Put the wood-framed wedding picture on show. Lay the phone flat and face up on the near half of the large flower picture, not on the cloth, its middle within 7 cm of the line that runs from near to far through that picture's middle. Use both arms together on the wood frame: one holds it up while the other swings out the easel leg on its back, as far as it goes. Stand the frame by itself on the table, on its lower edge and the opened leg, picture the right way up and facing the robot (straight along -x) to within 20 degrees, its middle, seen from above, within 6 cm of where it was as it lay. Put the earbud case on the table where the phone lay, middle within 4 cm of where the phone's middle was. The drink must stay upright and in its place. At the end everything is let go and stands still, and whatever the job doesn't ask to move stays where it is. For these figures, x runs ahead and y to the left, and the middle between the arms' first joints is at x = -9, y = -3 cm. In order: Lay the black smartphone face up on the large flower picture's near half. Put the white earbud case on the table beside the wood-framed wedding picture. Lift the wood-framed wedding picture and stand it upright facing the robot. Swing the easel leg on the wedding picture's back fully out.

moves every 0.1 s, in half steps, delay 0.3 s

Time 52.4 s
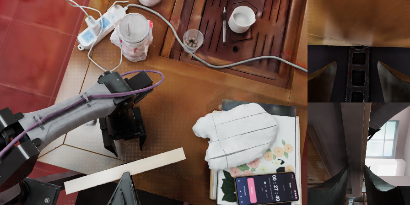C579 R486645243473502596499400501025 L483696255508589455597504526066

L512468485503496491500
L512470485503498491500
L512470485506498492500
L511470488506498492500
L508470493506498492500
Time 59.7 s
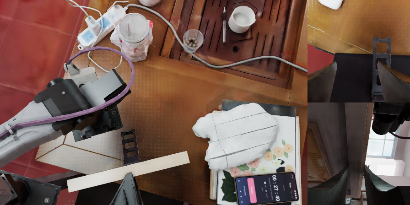C579 R488645243474505597494400504025 L465674269498600509596499529066

R498430551492522515490 L413468498
R494436538495516523490 L439470495505504496500
R494442538495516529490 L439474493503506497500
R496446544493518530490 L430476492501506497500
R499446555493524530490 L416472494
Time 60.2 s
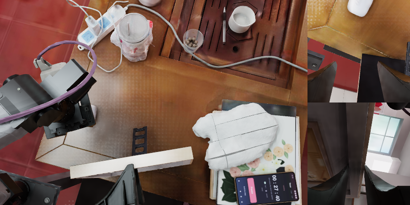C579 R489642248484513598483402510025 L451669271498600510596499530066

R494448540498516532490 L442474492503506497500
R494450540499516534490 L444476489503508495500
R498452545496518533490 L435476488501508496500
R502452556494524532490 L419472491501506496500
R498452543500518532490 L448476490503508495500
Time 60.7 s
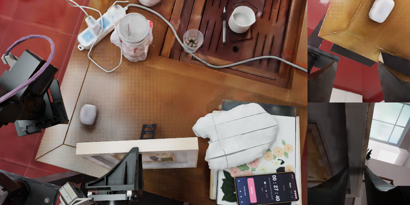C579 R491642256499521598483404520025 L437666272498599511595498530066

R501458546501520534490 L477486487501510497500
R506462549498522532490 L497492486501510496500
R510464556498526532490 L500494487501506496500
R503460541506520530490 L502494487
R501460534508516529490 L502492487
